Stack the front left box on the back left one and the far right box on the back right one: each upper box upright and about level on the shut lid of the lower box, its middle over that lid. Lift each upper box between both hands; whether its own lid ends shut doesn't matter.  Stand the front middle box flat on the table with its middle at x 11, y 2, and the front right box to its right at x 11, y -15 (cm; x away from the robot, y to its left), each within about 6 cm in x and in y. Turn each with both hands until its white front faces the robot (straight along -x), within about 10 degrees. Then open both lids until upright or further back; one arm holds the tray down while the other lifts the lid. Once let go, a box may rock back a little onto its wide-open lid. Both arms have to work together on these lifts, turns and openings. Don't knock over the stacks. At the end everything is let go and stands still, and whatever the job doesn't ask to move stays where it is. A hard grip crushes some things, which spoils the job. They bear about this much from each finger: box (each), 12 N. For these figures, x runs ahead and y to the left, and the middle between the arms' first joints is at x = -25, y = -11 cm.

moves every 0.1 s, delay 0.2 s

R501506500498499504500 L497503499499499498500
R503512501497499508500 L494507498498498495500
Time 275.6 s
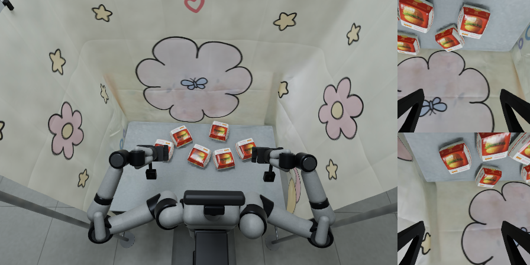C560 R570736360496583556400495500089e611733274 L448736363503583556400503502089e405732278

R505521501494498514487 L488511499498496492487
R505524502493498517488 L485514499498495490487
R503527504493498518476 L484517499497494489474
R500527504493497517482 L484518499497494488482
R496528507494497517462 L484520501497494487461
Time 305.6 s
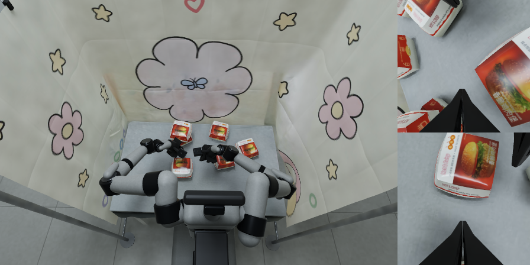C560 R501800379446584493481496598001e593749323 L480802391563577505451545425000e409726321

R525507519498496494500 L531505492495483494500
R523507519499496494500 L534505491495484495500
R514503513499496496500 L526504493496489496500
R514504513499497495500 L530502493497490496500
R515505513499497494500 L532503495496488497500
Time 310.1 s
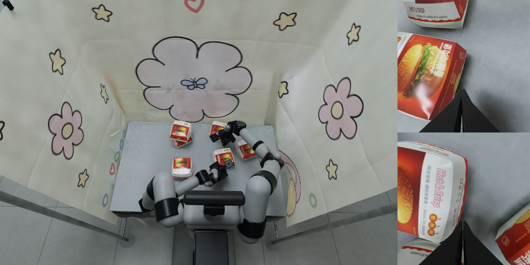C560 R537818409488596474459519589001e578733345 L538818371556570544547517414000e440771310

R497516505502498499500 L502519501
R496509497 L499513505
R499503494e503497499 L497503512
R503501494e505494499 L497499513
R504499497 L497499512
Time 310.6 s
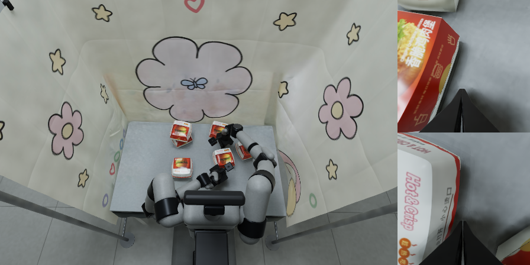C560 R535826409490596474456519588001e572737347 L539827371555571543548515414000e443774307

R504497501 L498499510
R501497499 L498500508
R501499497 L498499509
R502500498 L497499509
L497498509
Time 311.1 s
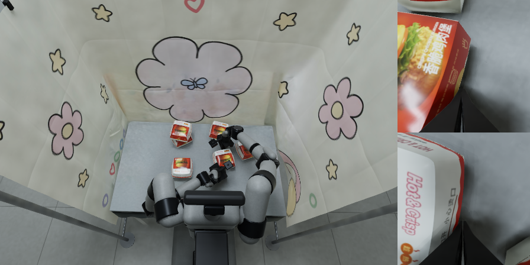C560 R536826407490596475456519588001e574735346 L538827373555571543548515413000e443774308

R501500498 L497498508
L497497508
R501497499 L497494508
R500495499 L497491508
R500492499 L496490508
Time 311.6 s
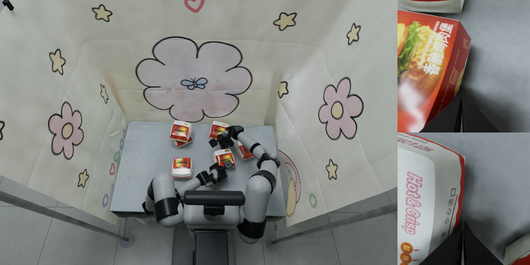C560 R536825408490596476456518588001e575734345 L538827374555571543548515413000e443774309

R501491498 L497487507
R502490497 L497485507
R501490497 L497485506
R501494496 L497490505
R502499496 L498494505
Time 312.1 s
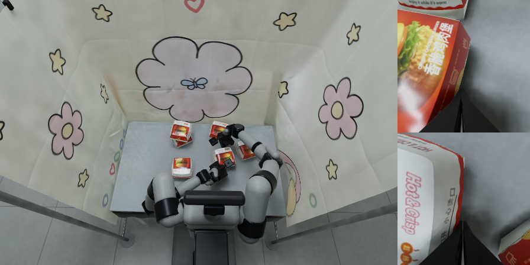C560 R536821408490597477457517589001e577732345 L538823375556572542548514413000e443774309

R502502495e499496501 L498497504
R502502495e498497501 L498497504
R501501497 L497496505
R501502497 L497496505
R501502497 L498496505
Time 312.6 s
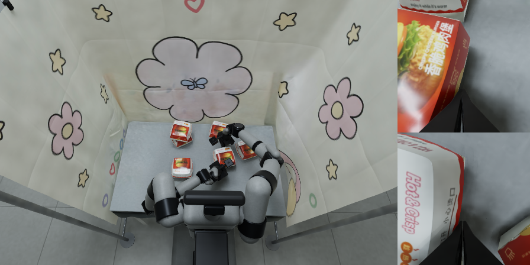C560 R536820408490597477456517588001e577730345 L539822374556572542548514413000e443773310

R500502497 L498497505
R500502497 L498497505
R503502496498502500500 L495497504500502500500
R505502495497504501500 L493497503499504499500
R509502494496507502500 L488498503499507498500
R512502493496508502500 L486498504499509497500
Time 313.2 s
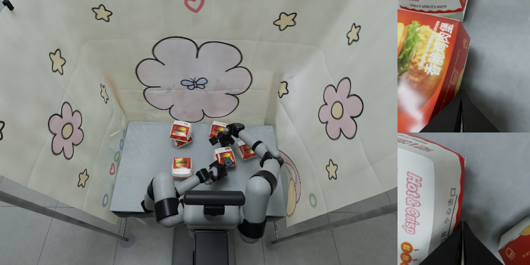C560 R536820408489597476458517589001e578731345 L538821374557572540546513412000e441772310

R511502492496508502500 L484499505499509498500
R508501491496508503500 L485498506499509499500
R505501491497508504500 L488496507499509499500
R505501492498507504500 L489496508499509499500
R504502491498507503500 L489497509499508499500
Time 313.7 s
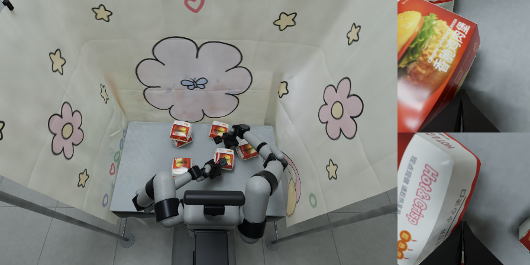C560 R542820405483595473470521593001e582731343 L532822373565571526531507405000e433766313

R503503490497507503500 L488498510499508500500
R500502490497506504500 L489498509499508500500
R500502490498506504500 L491497509499509500500
R498501490498507504500 L492497510500509500500
R498500490499507504500 L492497510500509501500
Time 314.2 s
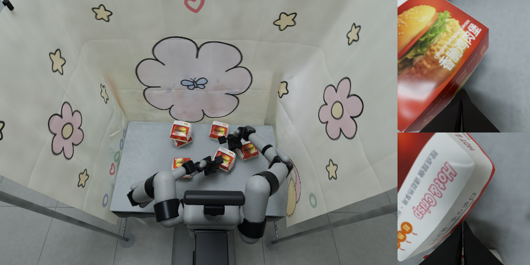C560 R547820402476593473481523595001e587730340 L527821375568572512515503401000e428760318

R497501488499507505500 L493497510500509501500
R498501487498507505500 L493497510500510501500
R497502486498507504500 L493497511500511501500
R496502486498508504500 L495496511501512501500
R495501486499509505500 L497495511501513502500
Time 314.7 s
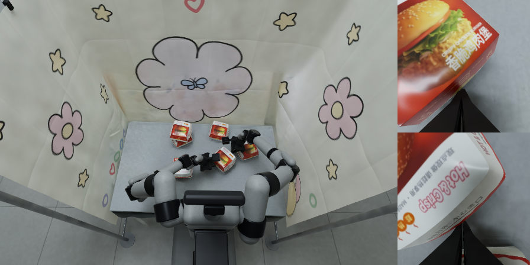C560 R549820398467591475493524597001e592729335 L522822378568574499498500400000e427755323

R496500485499510505500 L499496510500514502500
R495500483499511505500 L500495511501515502500e511498513
R494500482499512505500 L502495511502516501500e513500514
R492501480499513506500 L503497509501517502500
R491500480499514506500 L505497509501518502500
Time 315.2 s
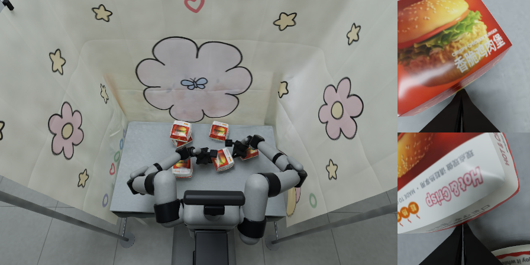C560 R550821391457588480510527596001e599728329 L518822384561578485476500403000e430751330

R489499479499515506500 L506496510503518502500
R488499480500516506500 L508496509503518502500
R487499481500516506500 L510497505503518502500
R486499481499516506500 L512496504503517501500
R484498483499516506500e509505482 L513497502503516500500
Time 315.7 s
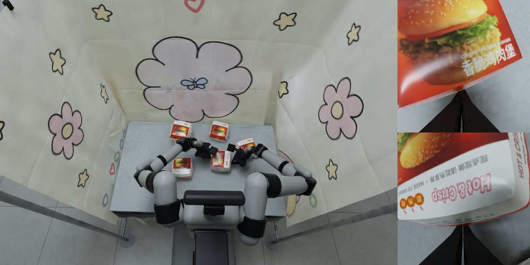C560 R547821381445583492533530589001e605727320 L516822390549583472448502414000e437749337

R483497484500516506500e509506482 L513498501503515500500
R483497486501516506500 L514499498503514500500
R485496488501516506500 L514500496503514500500
R485495492502515506500 L513500495502512500500
R484494492502515506500 L513500494502511499500
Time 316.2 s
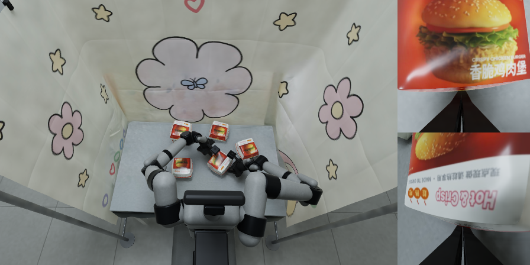C560 R541823370438578506554537575001e609729311 L518820394539586468429506430000e445747343

R484494493501514506500 L512501492502510499500
R485494495502513506500 L511502491501509499500
R488495498502513505500 L510503490501508499500
R487494497502513505500 L509503489500508499500
R488494498502512505500 L509504489500508499500
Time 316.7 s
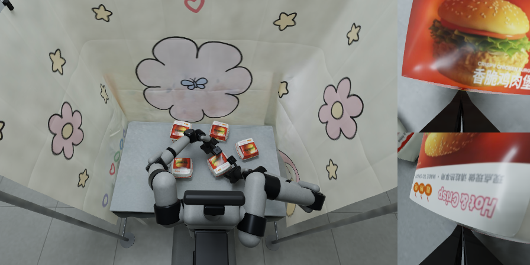C560 R534822363434572522567544560001e611730306 L523819395536588468420512442000e449746346

R488494499502512506500 L509504488500507499500
R489496500503512505500 L508505488500506498500
R489497500503512505500 L508507487500506498500
R490500500502511504500 L508510486499505498500
R492502501502509504500 L508512487499504498500
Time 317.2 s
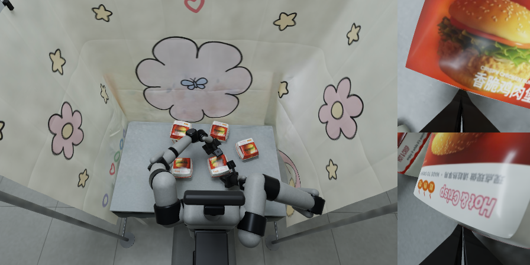C560 R528822359433565536573549547001e611733302 L525819393534588468414515450000e451747346

R493501503502507503500 L506512488499503498500
R497500505502505501500 L505509490
R500500507502503500500 L503509491
R502502508 L502511492
R502504508 L502512492
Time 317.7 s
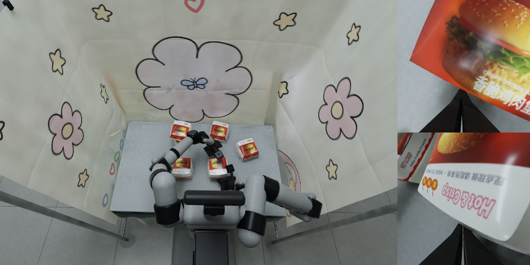C560 R524823357433561543575554539001e610738299 L527821391535588467413518454000e453748346

R502503508 L502512492
R501502509502502500500 L503511492
R502500510503502500500 L503509492
R502499510503502499500 L502507492
R503497511503502499500 L502505493
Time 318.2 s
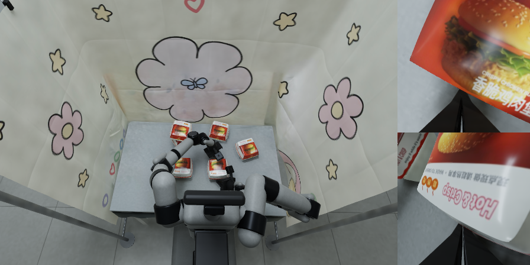C560 R524826356434561543575554538001e609740299 L528824390534588467413517455000e454749346

R503497511 L502505493
R503497510 L501505493
R504497510 L502505493
R503497510 L501504495
R503497509 L501504495
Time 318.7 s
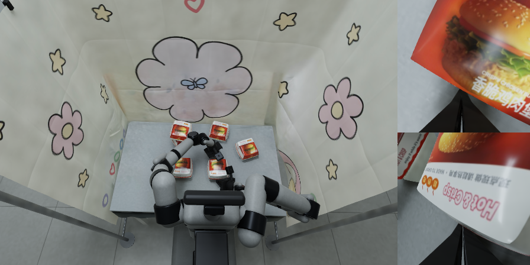C560 R524826356434561544575554538001e609740299 L528824390535588467413518454000e455749346

R503496509 L501504495
R503497509 L501503494
R503496505 L501503498
R503496502 L500503502
R503494495 L501499506
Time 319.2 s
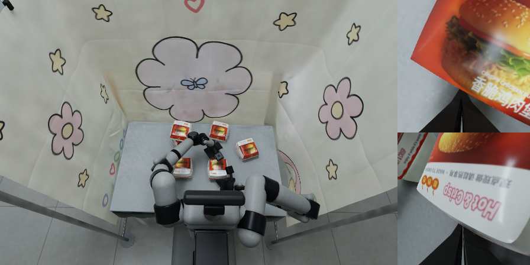C560 R524826356434561544575554538001e609740299 L528824390535588467413518454000e455749346

R501492488 L501494510
R500483486 L499482511
R500475485 L498472512
R508464495501495497500 L501462511502495501500
R518458507504491494500 L501459511503490503500
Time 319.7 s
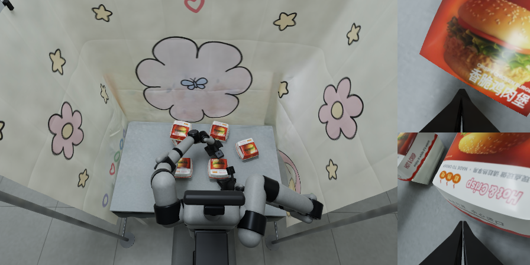C560 R524821354435560547576553538001e611735298 L529822393536587465413518455000e457748347

R527469515506488493500 L501474508504488504500
R528481517506487493500 L501488508504486504500
R525492513504490494500 L502496505503489502500
R526496513504490493500 L504497505504490502500
R529496516505489493500 L506498506504487503500
